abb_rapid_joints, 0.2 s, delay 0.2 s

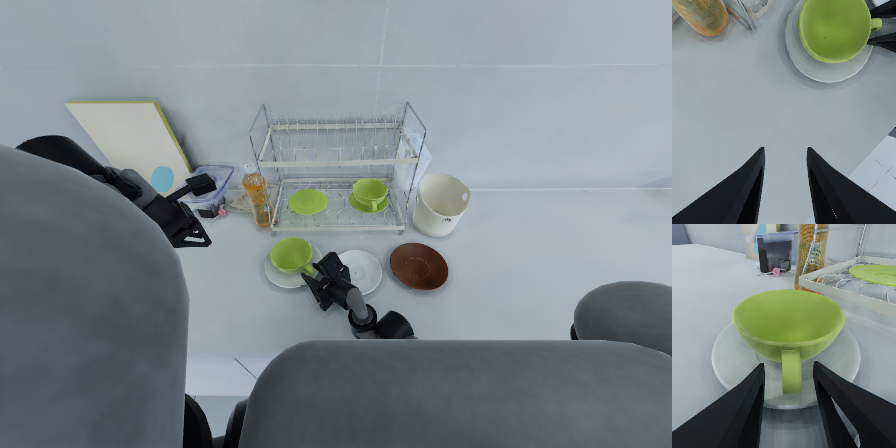R joints 24 24 -41 -120 -10 7 -9, 399 129 38, 63 75 -18, 77 -64 0, 38. L joints -65 92 -73 -110 45 31 -44, 400 355 171, 21 -31 -93, -74 -67 7, 34. Torso joints 689. Base. Camera 63 61 563, 70 1 -72, 0 -100 0
T_ROB_R: MoveAbsJ [24.0,24.2,-41.0,-120.4,-9.8,7.4,-9.4], vmax, fine, tool0;
T_ROB_R: g_MoveTo 38.1;
T_ROB_L: MoveAbsJ [-65.2,92.0,-72.6,-110.4,45.3,30.5,-43.7], vmax, fine, tool0;
T_ROB_L: g_MoveTo 33.6;
Set_torso [688.8];
Set_base [0.0,0.0,0.0];

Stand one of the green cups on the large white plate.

T_ROB_R: MoveAbsJ [25.1,28.8,-40.4,-127.2,-9.0,10.3,-9.2], vmax, fine, tool0;
T_ROB_R: g_MoveTo 40.1;
T_ROB_L: g_MoveTo 34.6;
